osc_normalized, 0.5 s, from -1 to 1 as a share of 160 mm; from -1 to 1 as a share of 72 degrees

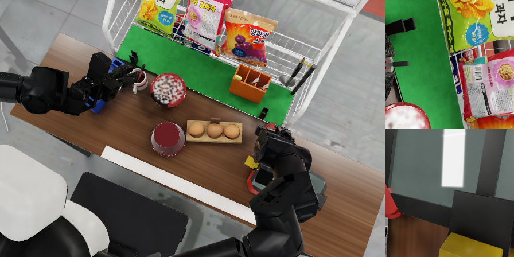R 537 -425 55, 42 2 -91, -4 100 0, 70. L 526 75 135, 73 -22 -64, -28 -96 0, 15. Camera 175 -279 1249, 22 9 -97, 39 -92 0

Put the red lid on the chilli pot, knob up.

[0.033, -0.004, -0.087, 0.000, 0.000, 0.000, -0.52, 0.000, 0.000, 0.000, 0.000, 0.000, 0.000, 0.66]
